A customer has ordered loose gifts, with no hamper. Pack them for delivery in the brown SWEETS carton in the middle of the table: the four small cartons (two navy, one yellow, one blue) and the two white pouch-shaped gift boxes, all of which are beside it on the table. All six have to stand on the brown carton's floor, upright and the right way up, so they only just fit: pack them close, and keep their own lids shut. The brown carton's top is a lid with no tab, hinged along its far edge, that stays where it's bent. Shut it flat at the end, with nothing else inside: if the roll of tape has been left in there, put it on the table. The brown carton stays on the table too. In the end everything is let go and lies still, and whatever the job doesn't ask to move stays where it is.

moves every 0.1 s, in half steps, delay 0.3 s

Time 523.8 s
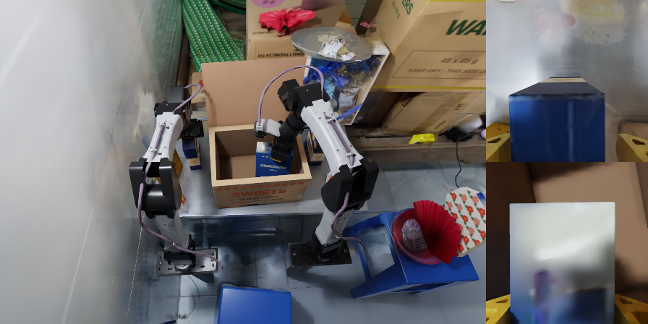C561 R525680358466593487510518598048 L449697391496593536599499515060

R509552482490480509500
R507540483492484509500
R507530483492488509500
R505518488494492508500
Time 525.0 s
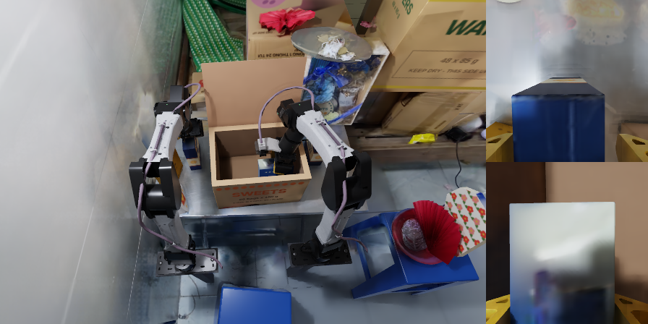C561 R527698355467592477492522597048 L449696391496593536599499515060

R502500493495500506500
R502500493495500506500
R502500493495500506500
R502498493497500505500
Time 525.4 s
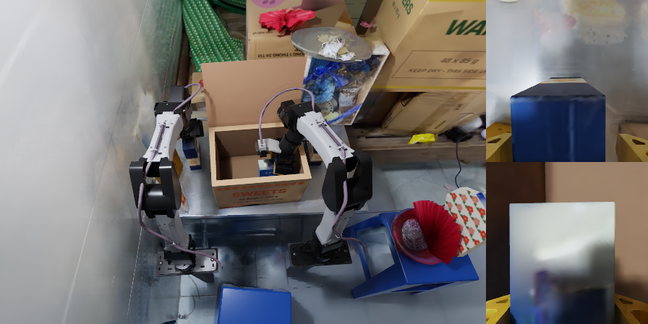C561 R527698355467592478492521597048 L449697392496593536599499515060

R501498496
R499498496
hold
hold
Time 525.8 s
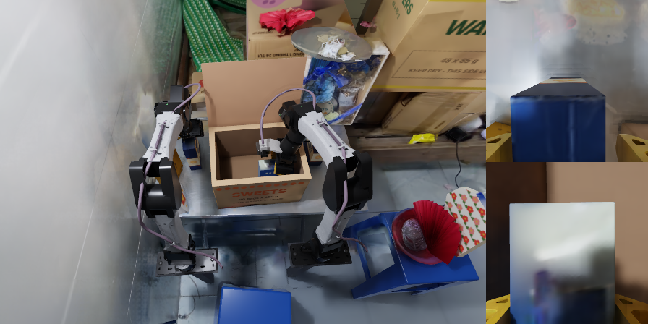C561 R528698355465591477492522597048 L449697392496593536599499515060

R499498498499500503514 L500500500500500500495
R500498500501500502510 L500500500500500500495
R501500502500500500505 L500500500500500500490
R504502501 L500500500500500500490
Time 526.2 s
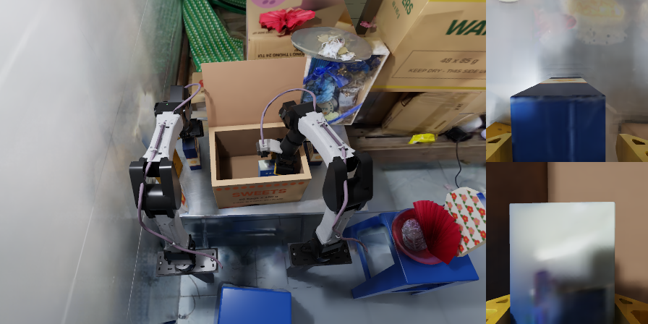C561 R527698355465591476491522597050 L449697392496593536599499515058

R504474501 L500500500500500500490
R504444501 L500500500500500500490
R501444510 L500500500500500500490
R499466517508500500500 L506474505505500496495
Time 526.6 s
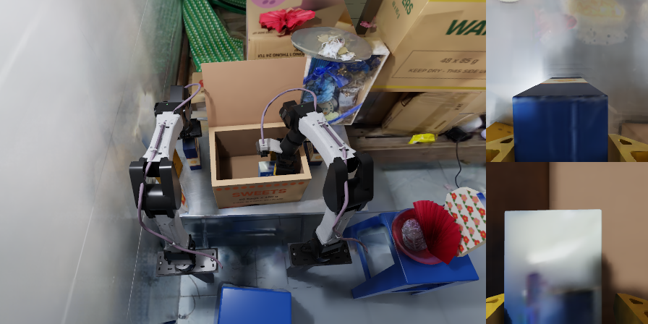C561 R527697354463590476491522597058 L449697392495593536599499515045

R502490512 L510448512506502492495
R502506508 L509420510511504488495
R502518508 L507400510517506486505
R502530506 L505394503516506484500
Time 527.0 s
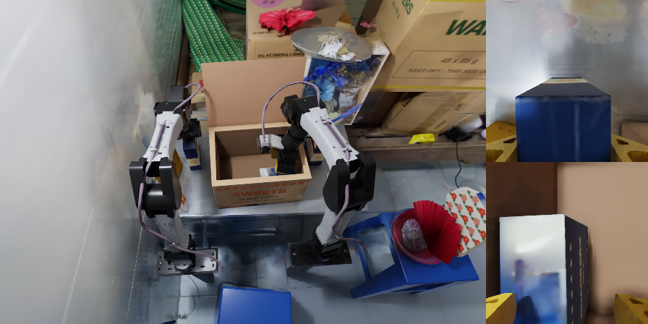C561 R527691354463590476491522597058 L449696391495594534599499516043

R503528503 L505392494517510488500
R504520501 L508388491518514492500
R503514503 L510388484519518494500
R503510503 L507412489518516497500
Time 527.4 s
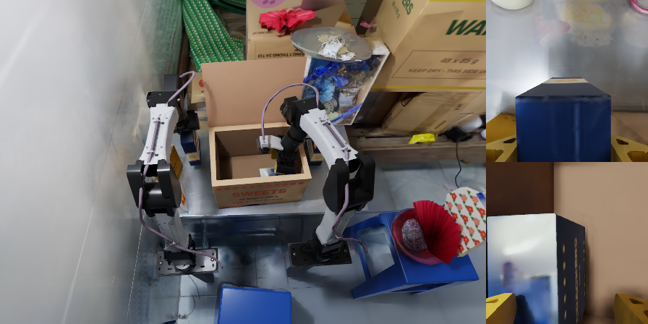C561 R527693354463590476491522597058 L450684391500593536599494515043

R504494505 L507414483519520500500
R502480508 L509410468516524505500
R502466514505502496500 L510392459519528509500
R501448525509506495500 L514376450527534513500
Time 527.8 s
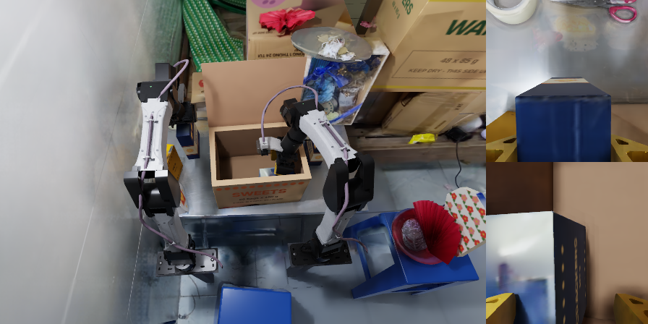C561 R527694354463590476491522597058 L450672389504592539599492508043

R503438529510512493500 L518368438528542516500
R513436534510524491511 L525370427529546518500
R520442536509532489511 L527378426531550520500
R531450539508544487519 L540396427530552516500
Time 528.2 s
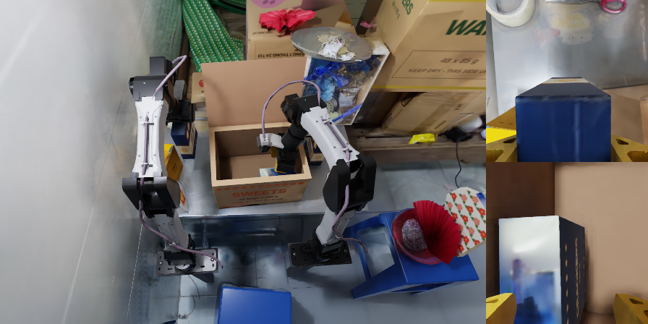C561 R527688355463590478491520598058 L451662383504592540600497497043

R538452541510550484514 L549410428528556514500
R546458540508556485515 L561422428528558510500
R551458541508558487509 L568428430527558506500
R556462539508558487500 L576440428525560500500
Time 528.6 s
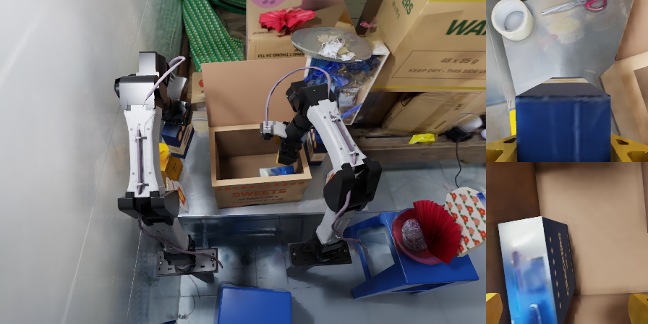C561 R530678361462592490509514599082 L454647372505588547596508474043

R557466541507558487500 L578452429521560500500
R559470540507560489500 L582462433518560497500
R559472540507560489500 L582470434516560497500
R559474542507560489500 L580476435515558495500
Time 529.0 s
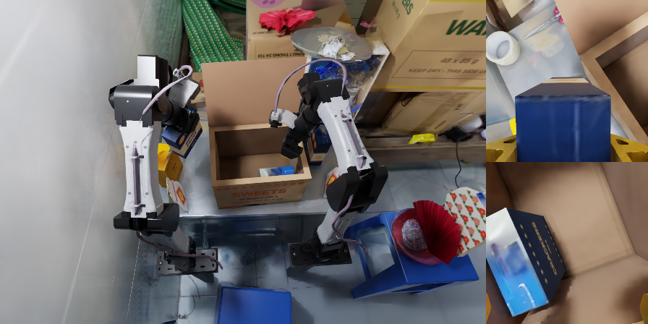C561 R537673366465594503536511593091 L463639363516583554586515451043

R561472546510560491500 L580478433515558493500
R562476545510560491500 L580480433515560493500
R564478545508560491500 L580482435514560491500
R564480543508562491500 L576488436512560492500
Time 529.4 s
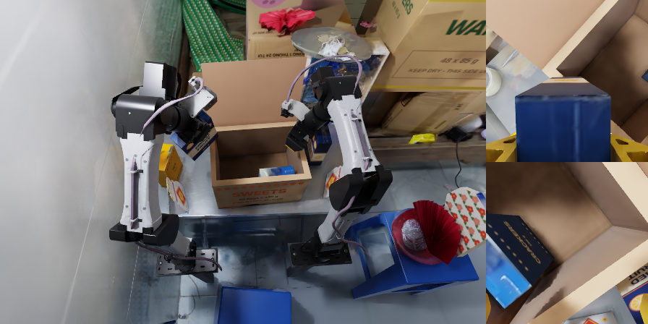C561 R546670371471595513561508579091 L474637355530581551570518431043

R565484547508562493500 L575492437510560491500
R564490545506562494500 L567496441510556491500
R566492544506562494500 L562498443510552491500
R564498545505562494500 L552496450510544491500
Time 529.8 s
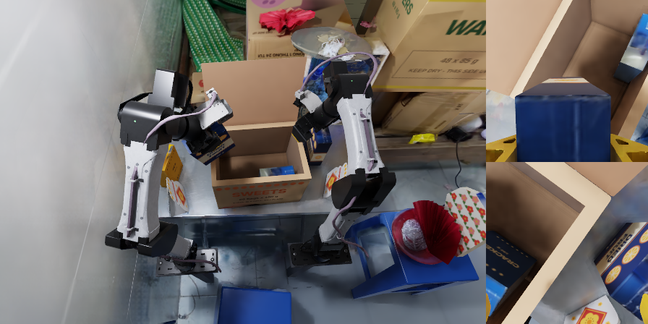C561 R553668376476595522578505562091 L483637348542579544552519417043

R566504544505562494500 L544492459512538490500
R562516543503560495500 L530488470512528490500
R559526540501556496500 L521486474510520491500
R548546531495546497500 L516482476510514491500
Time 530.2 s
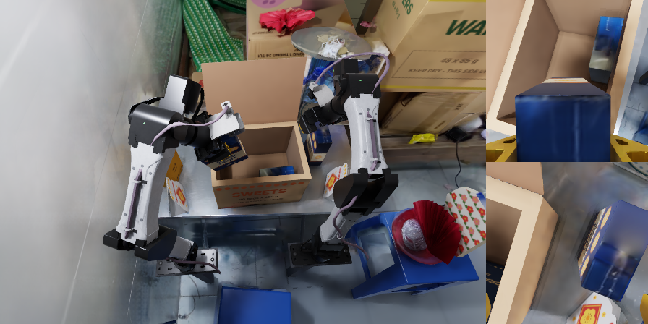C561 R562667381484594531592503538091 L491639343550580534533518407043

R540558521491538499500 L516482476507512489500
R529554514491530497500 L514482479507510489500
R523546512494522495500 L514482479507510489500
R518538511498514494500 L511484482506510492500
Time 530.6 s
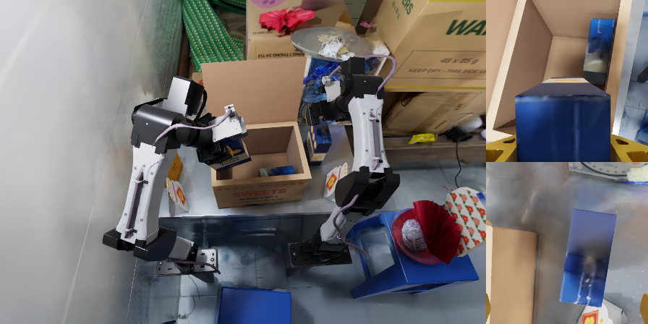C561 R569670387491593537599504514091 L492640342552579532528519406043

R515532508498512494500 L508490487503506495500
R514522506500510494500 L505498496
R514516506503508495500
R514514506503508495500
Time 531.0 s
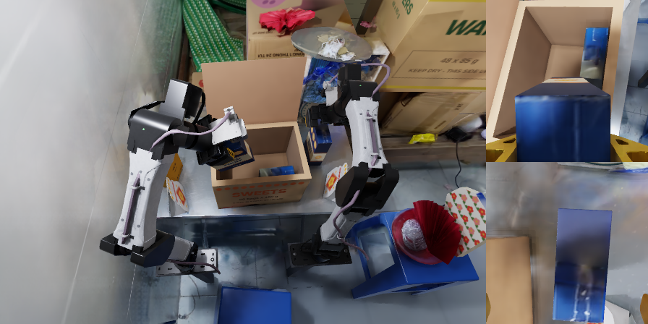C561 R570676388493593535600505509091 L493638339556576532525521406043

R514510504503508495500
R512506505503508495500
R511500503502508493500
R511498503502506493500
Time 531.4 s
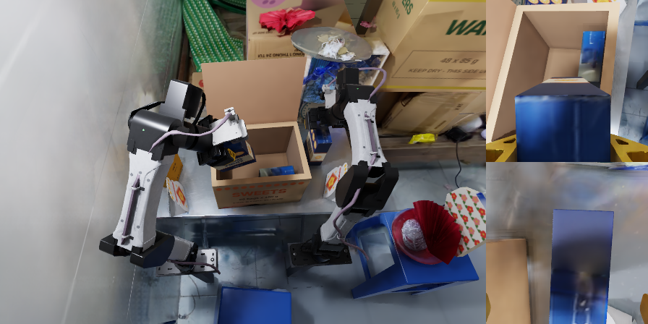C561 R571680389493593536600505508091 L494638339557576531524521405043

R511496503502506493500
R511498503502506493500
R511498501501506496500
R506500500
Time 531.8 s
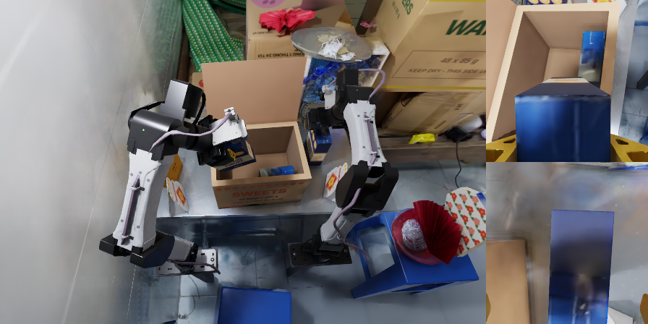C561 R571681389493593536600504508091 L494638339557576531524521405043

hold
hold
hold
hold
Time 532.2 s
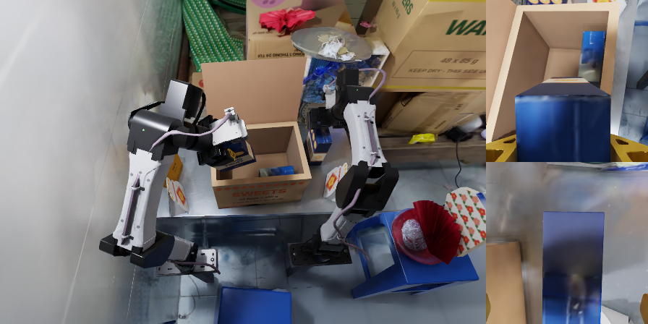C561 R572680389496593537600502505091 L494638339557576531524521405043

hold
R507502502501500502500 L502512508497500503500
R516504503503500503500 L507522515491502505500
R519512507503502501500 L511534522486502509500
R515520508 L512544526482502510500
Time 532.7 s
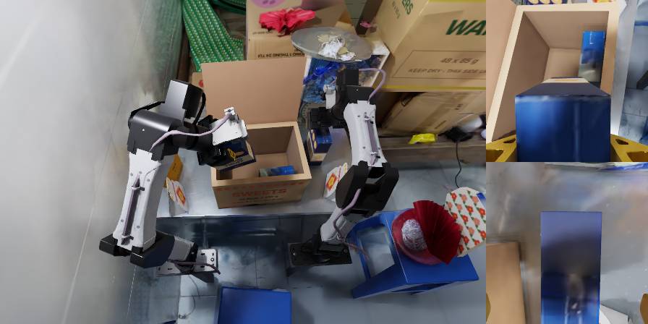C561 R573680389497593537600502504091 L494638339557576531524521405043

R497532505498500501500 L512548524481502512500
R487546504494500500500 L510546520481502512500
R484556497492498500495 L510550520481504512500
R488558495494498500495 L510550520481502512500
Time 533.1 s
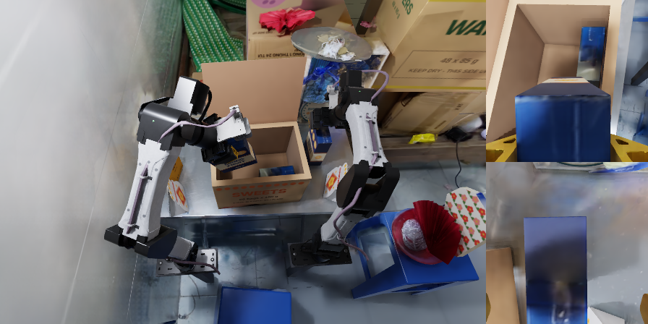C561 R575682391498592539600502502091 L496643343555579526523515404043

R487556500496498501490 L510552518481502512500
R489550505500498500490 L511554515481502512500
R489530505502498499490 L510560518479502513500
R489516499498496501490 L511564522477502514500
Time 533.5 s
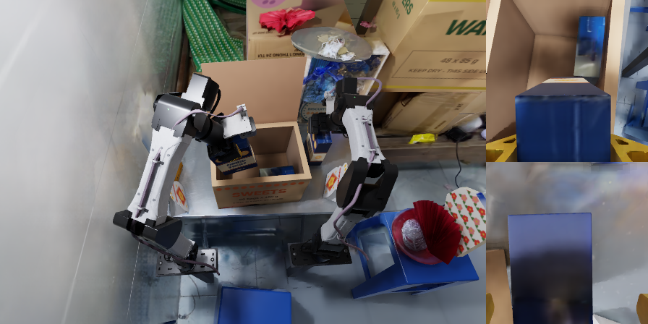C561 R575692391498593536600502501082 L498650347552584518521508403043

R489504499498496501490 L512574526474502517500
R490502501500496500495 L514582525472504517500
R490502501 L511586522471506515500
R490502501 L510586518471508515500
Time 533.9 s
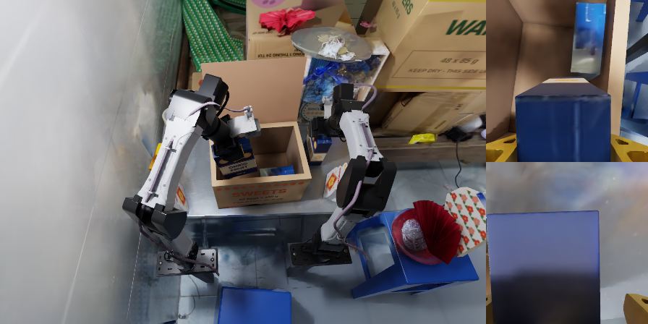C561 R575695391498593537600502501067 L500658351547588508520498402043

R492502500 L505582511474510512500
R494502500 L503578503478512509500
R496502499 L500576494483514505500
L499572490488514502500
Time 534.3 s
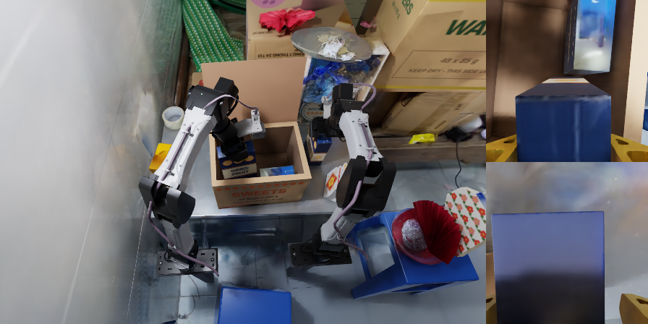C561 R574695391498593537600502501065 L502672355541591494518486403043

L498554488490512501500
L499544484492508500500
L500536487496506499500
L501534483495506497500
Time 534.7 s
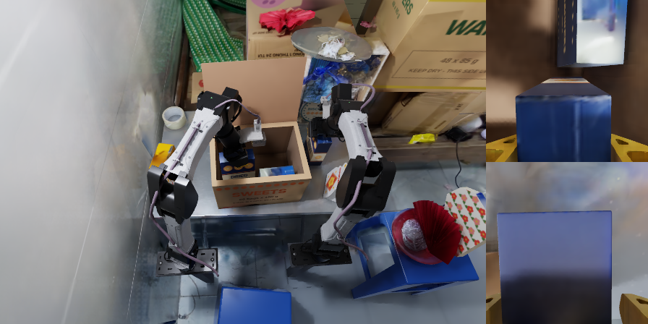C561 R574695391498593537600502502065 L502683354537592486512480403043

L500522481497506497500
L501510483499506496500
L504502486
L505500488503502495500
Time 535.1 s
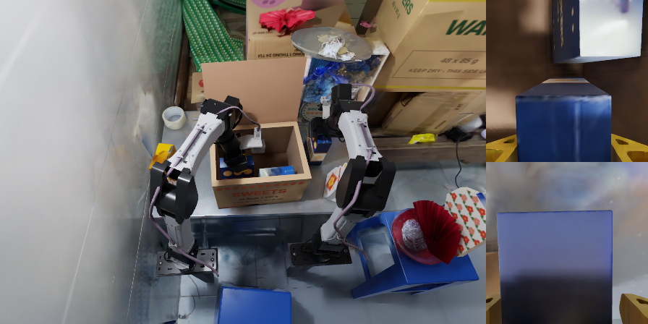C561 R574696391498593537600502502065 L502690354536592484510479403043

L507500487503502495500
L506502486
L507500487503502495500
L505496488
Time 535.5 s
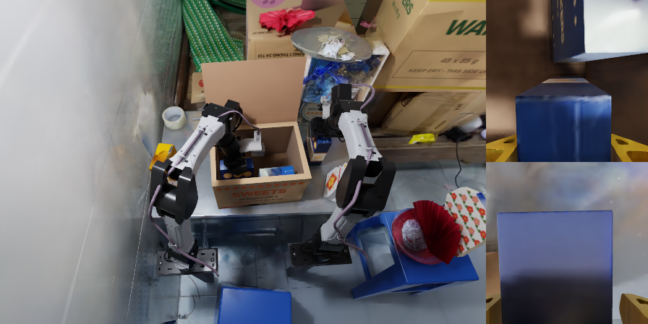C561 R574696391498593537600502502065 L502694353536592483509479403043

L505494490
L505496490
L505496490
L506494492
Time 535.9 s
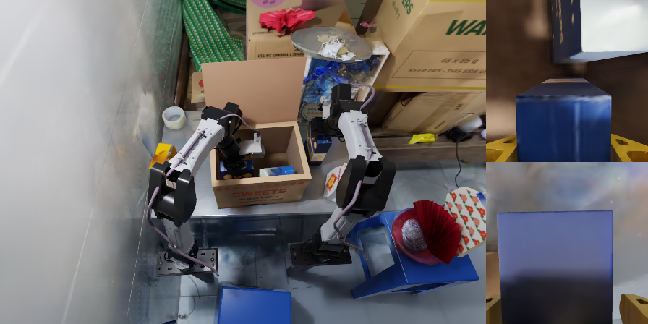C561 R574696391498593537600502502065 L502695353537592485508481402043

L506496492
L506496492
L503496495
L503496495
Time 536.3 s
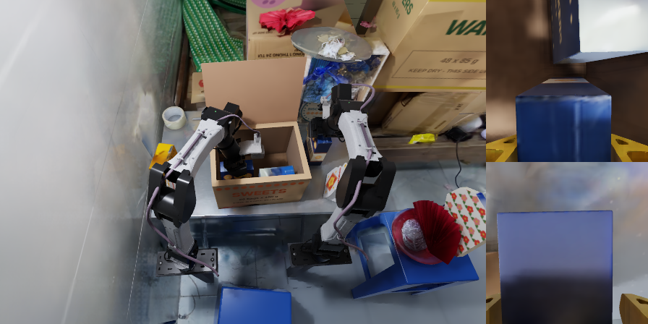C561 R574696391498593537600502502065 L502695353537592485508481402043

L501496497
L501496497
hold
hold
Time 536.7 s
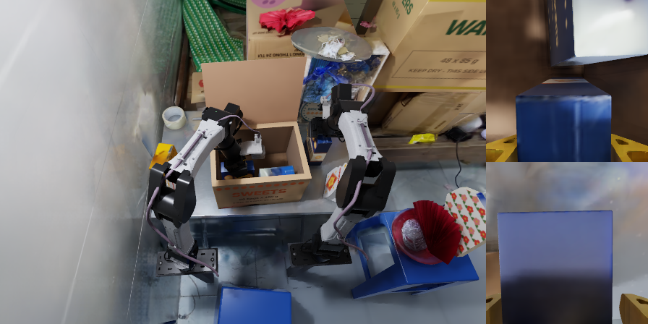C561 R574696391498593537600502502065 L503695352538591485507480402043

L496498501
L496498501
hold
L497498503
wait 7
R500500500500500500495 L499500503501498502514
R500500500500500500495 L499500503500498500510
R500500500500500500490 L499500503500500500505
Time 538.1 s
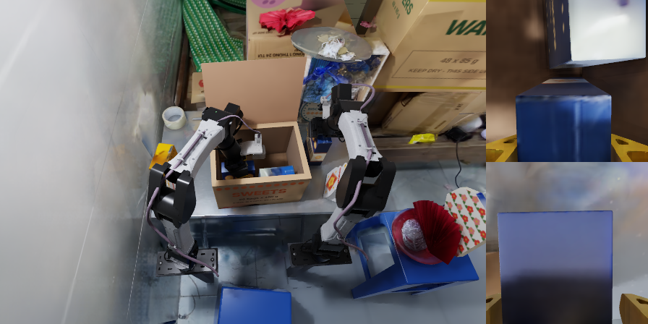C561 R574695391498593537600502502065 L503694352539591484507480402043

R500500500500500500490
R500500500500500500490
R502500499500500500490
R502500499500500500490
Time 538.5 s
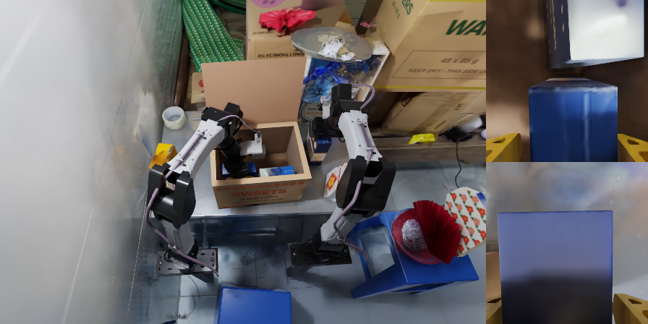C561 R574695391498593537600502502052 L503694352539591485507481402054

R502500499500500500495 L500504500
R503500501500500500495 L500504500
R502500499500500500495 L500504500
R502500499500500500505 L500504500
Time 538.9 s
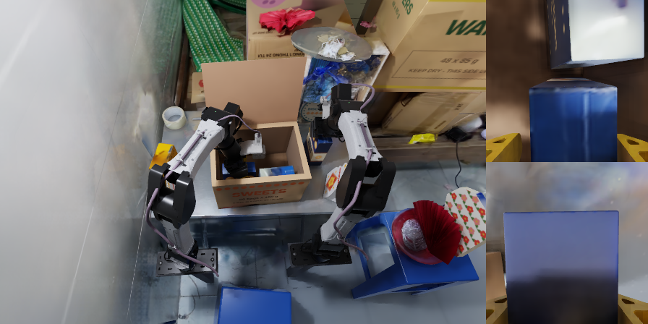C561 R574695391497593537600502502050 L503694352539591485507481402054

L500476500
L500446500
L502450506
R502472506502502499500 L504478507
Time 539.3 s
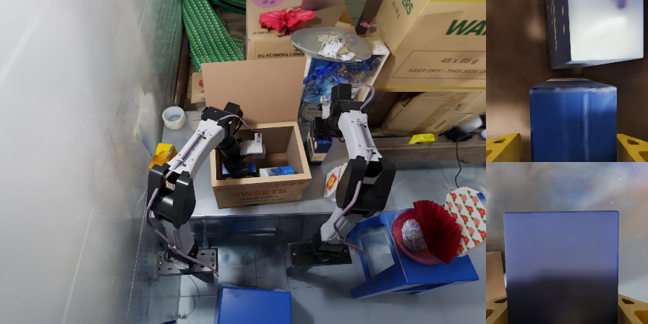C561 R574695391497593537600502502050 L503692351538591484507480402054

R504446511506502498500 L501506502
R502416508508502498500 L500524500
R502394512515500495500 L500536500
R500388508515500495500 L499548498495500504500
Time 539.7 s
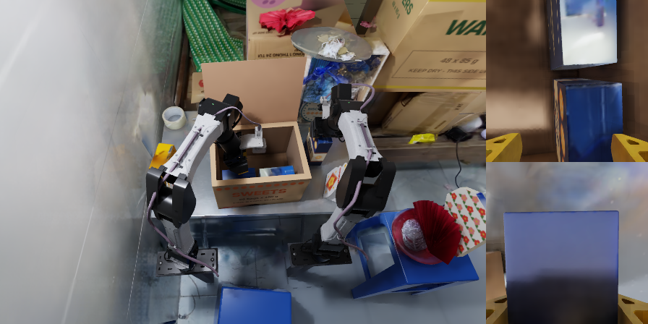C561 R574695391497593535600502502050 L503685352539591486507482402054

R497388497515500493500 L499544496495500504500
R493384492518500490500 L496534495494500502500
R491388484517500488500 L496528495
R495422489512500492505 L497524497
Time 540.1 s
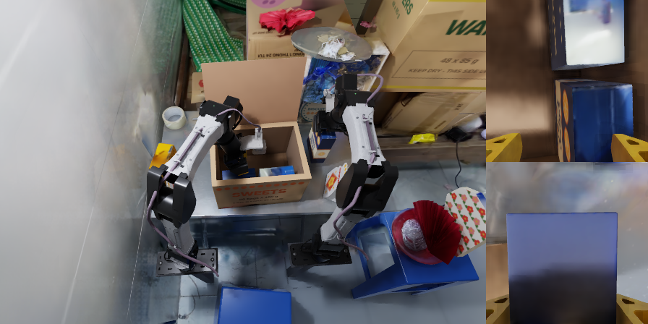C561 R574681389498593537600501502048 L503688352539591486507482402054

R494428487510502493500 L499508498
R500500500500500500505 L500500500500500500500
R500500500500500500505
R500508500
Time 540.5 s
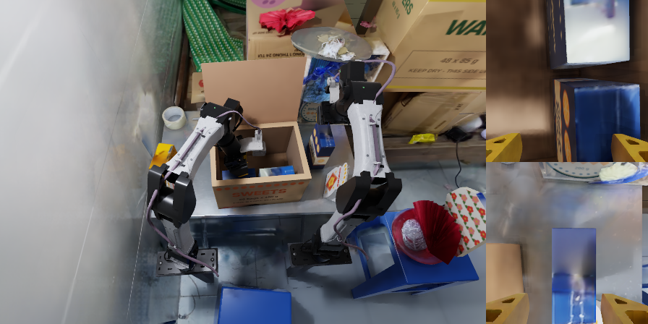C561 R573667386501590543600497504041 L503690352539591485507481402054

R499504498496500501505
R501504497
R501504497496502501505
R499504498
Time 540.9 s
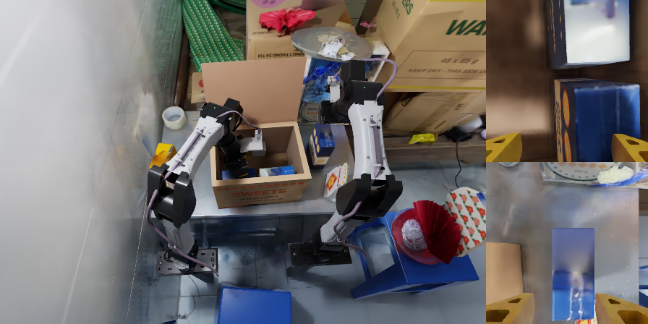C561 R572667386501590544600496504035 L503690352539591485507481402054

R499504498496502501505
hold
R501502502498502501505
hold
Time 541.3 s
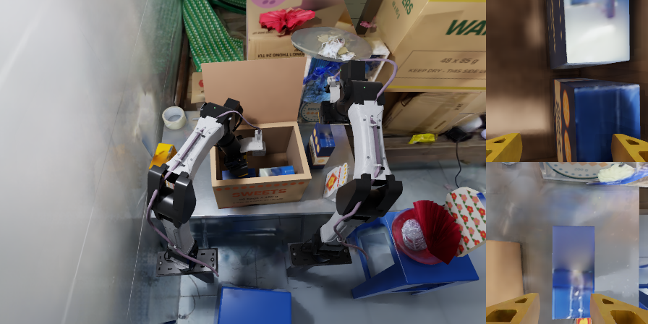C561 R572667386501590543600496504028 L503690352539591485507481402054

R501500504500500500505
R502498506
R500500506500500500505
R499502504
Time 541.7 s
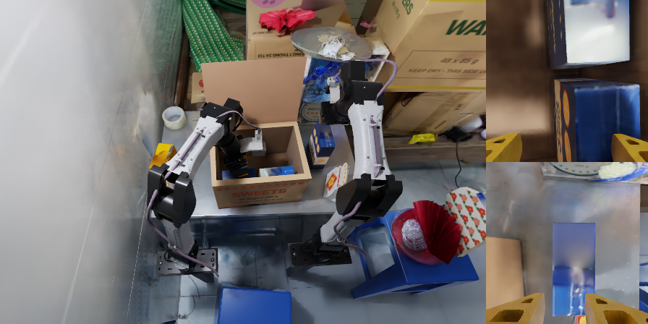C561 R572667385501591542600497504021 L503690352539591485507481402054

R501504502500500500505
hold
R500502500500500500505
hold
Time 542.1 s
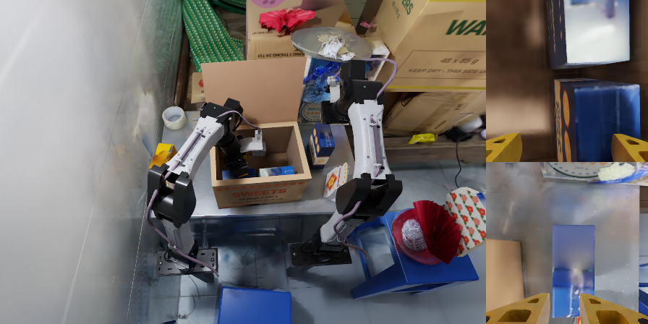C561 R572667386501590543600497504015 L503690352539591485507481402054

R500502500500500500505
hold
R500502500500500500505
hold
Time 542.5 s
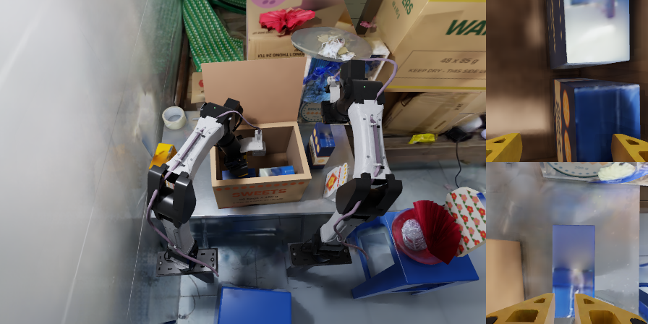C561 R572667386501590543600497504010 L503690352539591485507481402054

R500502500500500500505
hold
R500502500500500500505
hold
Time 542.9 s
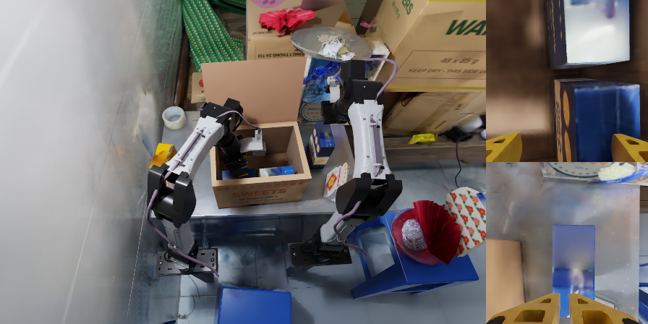C561 R572667386501590543600497504004 L503690352539591485507481402054

R500502500500500500505
hold
hold
hold
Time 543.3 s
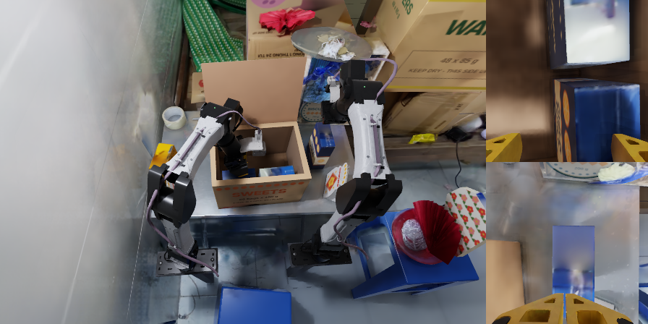C561 R572667386501590543600496504000 L503690352539591485507481402054

hold
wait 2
R504512499497500503540 L501478504502500499522
R506526498495500504540 L503454510504500499522
R508536500493500504540 L497432509504496501510
